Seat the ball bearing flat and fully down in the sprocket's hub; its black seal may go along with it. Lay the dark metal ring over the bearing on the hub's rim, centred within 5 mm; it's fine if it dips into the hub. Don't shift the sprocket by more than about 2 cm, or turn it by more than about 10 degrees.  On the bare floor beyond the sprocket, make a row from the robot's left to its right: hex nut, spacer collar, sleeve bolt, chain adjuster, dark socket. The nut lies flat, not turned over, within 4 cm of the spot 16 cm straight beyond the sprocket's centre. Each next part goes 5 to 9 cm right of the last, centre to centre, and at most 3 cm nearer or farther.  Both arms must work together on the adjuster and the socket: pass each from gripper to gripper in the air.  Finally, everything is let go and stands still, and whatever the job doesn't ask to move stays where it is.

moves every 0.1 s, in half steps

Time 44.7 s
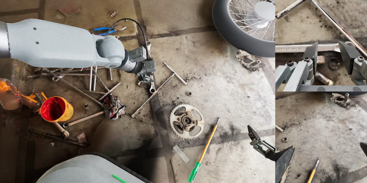C573 R608624257515561578598500481102e560557118 L519663320556583506508502400034e409543288

L465496510499496498500
L454502515498494501500
L467500509
L480498505499498498500
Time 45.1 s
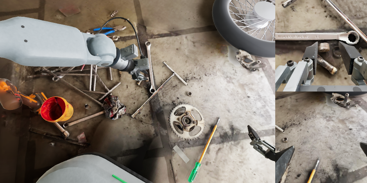C573 R608624257515561578598500481102e560557118 L511663322555583507511502401034e405542287

L485506507
L491512504499498498500
L489514505
L488514503
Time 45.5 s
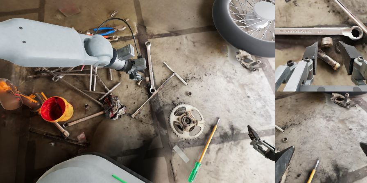C573 R608624257515561578598500481102e560557118 L509664323556583508511502401034e404542287

L496512502
L503516501
L504512498e503514492
L501510497e501512493
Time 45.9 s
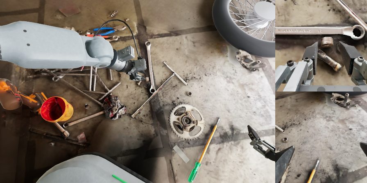C573 R608624257515561578598500481102e560557118 L509667323556582508511502401034e405543286

L501508502
L501504502
hold
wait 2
L507514501500496500500
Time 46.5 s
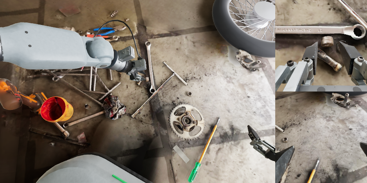C573 R608624257515561578598500481102e560557118 L510668324556582508512502401034e406545286

L512528501
L517538499500496500500
L512542503
L508536503
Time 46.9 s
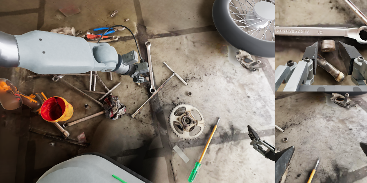C573 R608624257515561578598500481102e560557118 L513674324556582509514502401034e411549285

L503528503
L500516500498500501466
L499508498498500501466
L499502498500500500476
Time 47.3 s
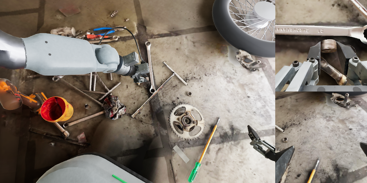C573 R608624257515561578598500481102e560557118 L513677324556582509514501401025e412550285

L499502498500500500476
L499502498500500500476
L499486498
L499468498
L502444499
L510428502
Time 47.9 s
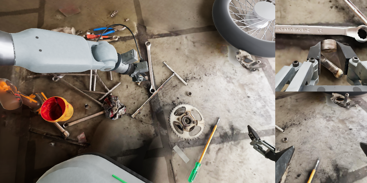C573 R608624257515561578598500481102e560557118 L512670324555583509514501401025e408547285

L512434501
L513448499e478488495
L510472498e488498492
L505488497
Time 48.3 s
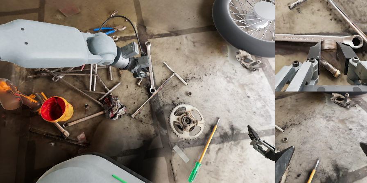C573 R608624257515561578598500481102e560557118 L513662324556582509514502401025e404544285

L500500496
hold
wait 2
L523500492
L541500483500498500490
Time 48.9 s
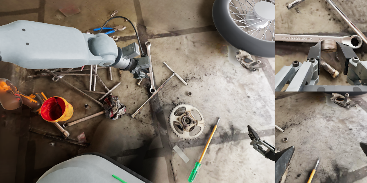C573 R608624257515561578598500481102e560557118 L513662324556583509514501401025e405544285

L563500475
L569500472500498500490
L569500472
L568500475499498498490
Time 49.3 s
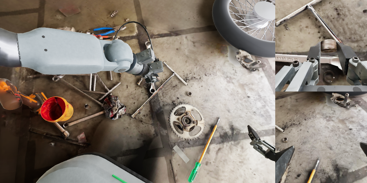C573 R608624257515561578598500481102e560557118 L528663318555583510516502401025e413550285

L568502475
L570504474500496500490
L545502483e532524492
L545502483
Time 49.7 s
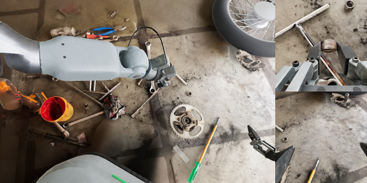C573 R608624257515561578598500481102e560557118 L539663313556582511517501401025e420554285

L554504484500496500490
L573502473
L547502483
L542504487501496502490
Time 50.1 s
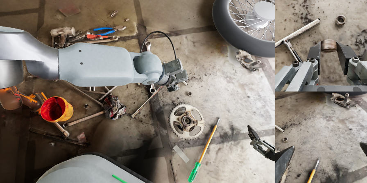C573 R608624257515561578598500481102e560557118 L551663309555582512519502402025e429559283

L553506486
L574500470
L545502483
L541504490500496500490
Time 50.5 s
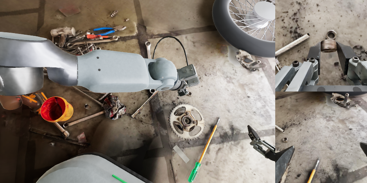C573 R608624257515561578598500481102e560557118 L561664304555582512519501402025e437562281

L554504488e555502501
L572502475e568502499
L545502488503498501490
L540514490
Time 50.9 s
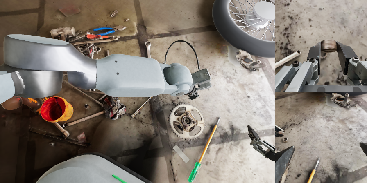C573 R608624257515561578598500481102e560557118 L573664301555582514522502402025e449563280

L548524484
L554522479500498500490
L535520490
L515528500e535494499
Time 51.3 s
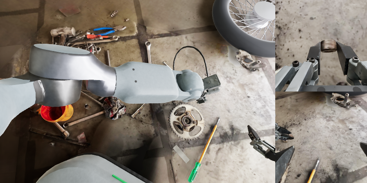C573 R608624257515561578598500481102e560557118 L582668297555582514523501403025e458565276

L508532498e529494500
L503530503
L504522505
L503518503
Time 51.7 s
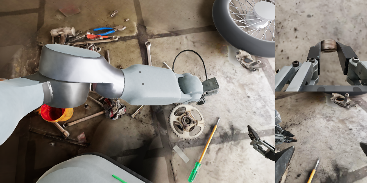C573 R608624257515561578598500481102e560557118 L583673297555582514523502403025e463564276

L503516501
L501516497
L499516498
L497518499
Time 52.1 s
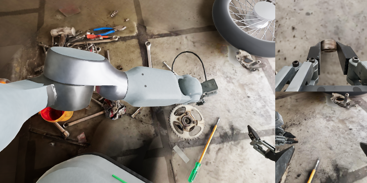C573 R608624257515561578598500481102e560557118 L584676297555582514523502403025e465565274

L498512501
L499508498500498500514
L499504498500498500514
L497504499498500501513e505494506
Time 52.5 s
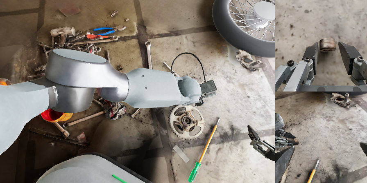C573 R608624257515561578598500481102e560557118 L583677297555582514524501403035e465565274

L501500502500500500505e504492509
L501498506
hold
hold
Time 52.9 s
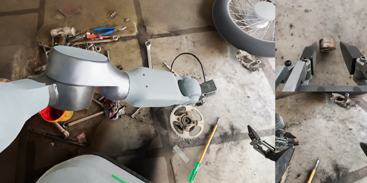C573 R608624257515561578598500481102e560557118 L583677297555582514523501403037e465564275

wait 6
L500482500
L500462500
L480442505499492498492
L460430508501482497492
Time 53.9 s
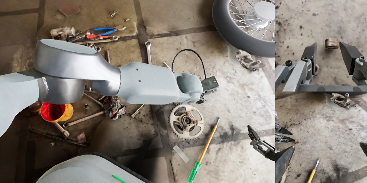C573 R608624257515561578598500481102e560557118 L579669300553582519529503404034e458563278

L442452507501480497493
L443474496497484495500
L435490502498482496500
L430494510499480498500
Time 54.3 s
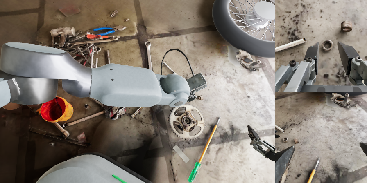C573 R608624257515561578598500481102e560557118 L565665303552582526542503409030e443565277

L435494506498482496500e439498497
L434496509500482496500e441496497
L430500510502482499500
L431500503499482498500
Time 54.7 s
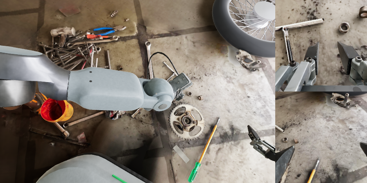C573 R608624257515561578598500481102e560557118 L551664306549580534554503416030e431565276

L433496511501482497500
L429498513501482497500
L432498510499480498500
L430500510499480498500
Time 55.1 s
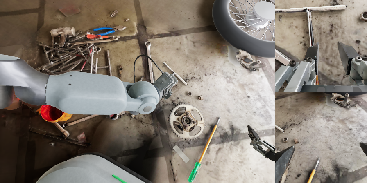C573 R608624257515561578598500481102e560557118 L538664309545580540564503423030e421564273

L433498511501482497500
L427500514501480497500e448500469
L431500512499480498500e451500465
L429500513499480498500
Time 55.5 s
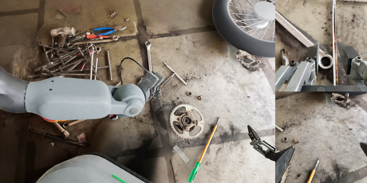C573 R608624257515561578598500481102e560557118 L521663312539579548575503434030e410564267

L430498515501480497500
L427500514501482497500
L434502511499484498500
L444504513500484500500
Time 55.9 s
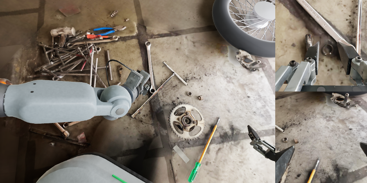C573 R608624257515561578598500481102e560557118 L507663315534578553583502444030e402561264

L459502510502488499500e478500477
L465502505501490497500e481500478
L475502503499494498500
L485508505500496500500
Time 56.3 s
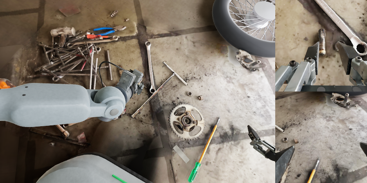C573 R608624257515561578598500481102e560557118 L501664317531577555586502449030e399561261

L491512509
L488516508500496500500
L488514508
L495508503
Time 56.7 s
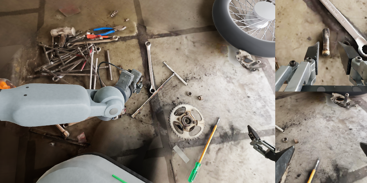C573 R608624257515561578598500481102e560557118 L500665318531577556587502450030e399561261

L497510503
L502514504
L500512504
L502508504
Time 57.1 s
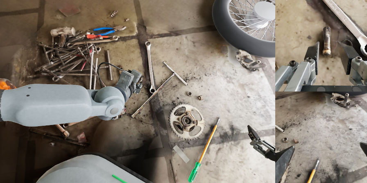C573 R608624257515561578598500481102e560557118 L499668319530577556587502451030e400562261

L502506504
L503504503
hold
hold
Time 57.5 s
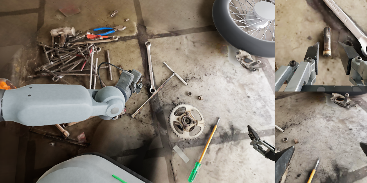C573 R608624257515561578598500481102e560557118 L500668319530577556587502451030e400562261

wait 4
L503514505
L506526513500504500500
L506536517
L504540518501502502500
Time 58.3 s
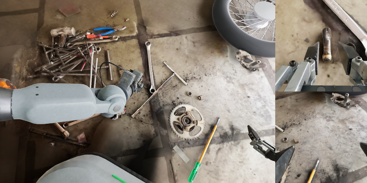C573 R608624257515561578598500481102e560557118 L501672321532577555586501449030e403563261

L503534512
L500526509
L499514507500500500471
L501504502500500500471
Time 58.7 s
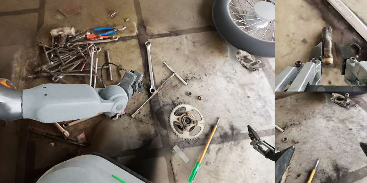C573 R608624257515561578598500481102e560557118 L502677323532577555586501449018e406565262

L498500501500500500481
L497500499500500500486
L497500499500500500486
L497500499500500500485
L499484498
L499466498
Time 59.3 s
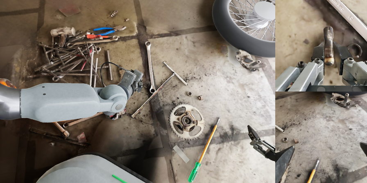C573 R608624257515561578598500481102e560557118 L502676323532577555586502448015e405564262

L502446499
L504432500
L506438499
L507450497e481492491
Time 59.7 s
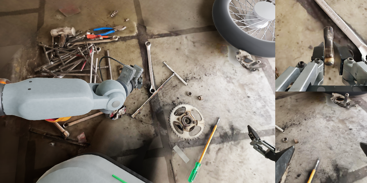C573 R608624257515561578598500481102e560557118 L502665323532577555586502448015e401561263

L505472497e490500489
L502490499
hold
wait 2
L507492492500516500490
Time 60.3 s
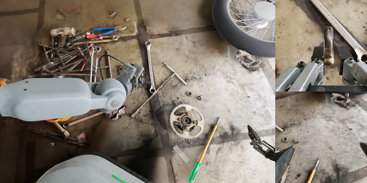C573 R608624257515561578598500481102e561557118 L503662323533577554585501447015e399560262

L518484483500530500490
R482504508500490500460 L522480481500538500490
R465506519497480499460 L527478477499540498490
R449512528497470497464 L524480480502538499490
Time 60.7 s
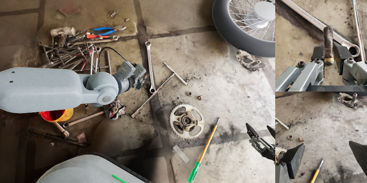C573 R603624259507562578600500491067e564557119 L507659319547577544568501427015e395554267

R440514532497466497483 L524480480502538499490
R461512520497478499494 L516486486500522500490
R460510523497478499500 L513486490500522500490
R445514528497470497500 L523484478499532498490
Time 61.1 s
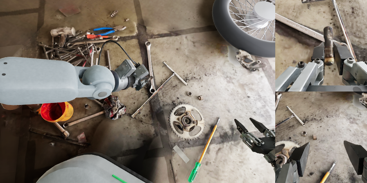C573 R593627264493563577599498510057e572556123 L512656315555577533551500414015e394550271

R462508522497478499500 L513488490500522500490
R462510522497476499500 L512488492500522500490e500490509
R446514527497468497500 L518488481500532500490e501488513
R462508522497478499500 L509488496502520499490
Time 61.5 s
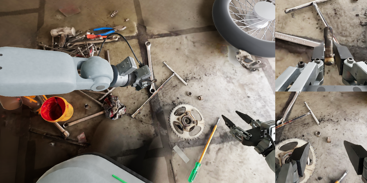C573 R584628269480565573596498529057e579557129 L516653312561576522534500406015e394547274

R462510522497478499500 L512488497502522499490
R448514526497470497500 L518488481500532500490
R462508522499478498500 L513488494502522499490
R462508522497478499500 L513490494502522499490
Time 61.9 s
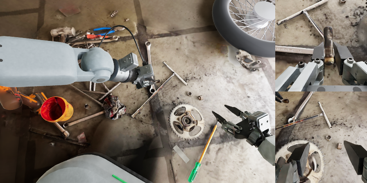C573 R576630273468566568590497544057e584559137 L519651309564576512517501401015e395545277

R447516524495468498500 L518492481500532500490
R463508524497478497500 L515490495500522500490
R464508523498478496500 L518490496502522499490
R444514526497470497500 L520492482500532500490
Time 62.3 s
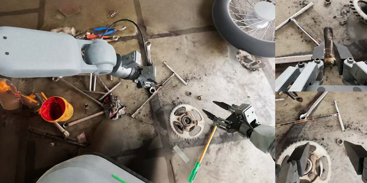C573 R567632278458569559580497561057e588561146 L522650305565576498497500400015e399544281

R459506526498478501500 L517492490500522500490
R461510525498478501500 L516492497502522499490
R450518525497470497500 L520494482500532500490
R459508526499478498500 L519494493500522500490
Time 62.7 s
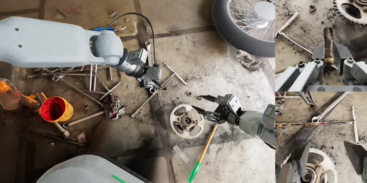C573 R557634283448570550567497574057e590563159 L527648302564575486478501402015e404543285

R463512524497478499500 L521496497502522499490e527508512
R455522521495472498500 L518500487500528500490e535510513
R461514525497478499500 L522494494499520498490
R474518519499484498500 L518496501502514499490
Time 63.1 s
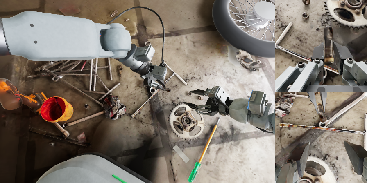C573 R550637287442571540555498584057e591565170 L530647300562575477463501407015e410545288

R473524513497484499500 L515504493500512500490
R469520514497484499500 L519500489499512498490
R479516512499488498500 L514500496500510500490
R488512508500492500500 L506502499500506500490
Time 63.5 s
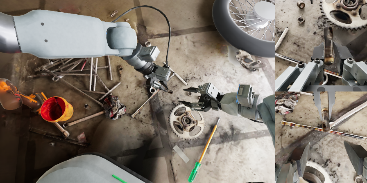C573 R545640290439572533546498589057e589566178 L534647298560575472457501410015e414545289

R489512505 L511500495
R491512504 L510504493
R489512505 L514502491
R489512505 L513504494
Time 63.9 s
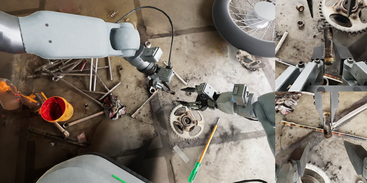C573 R543642290438572533546499589057e588567180 L536648297560575471456501410015e416546290

R489512505 L513504494
R491510504 L512504492
R495506503 L506502495
R499502503
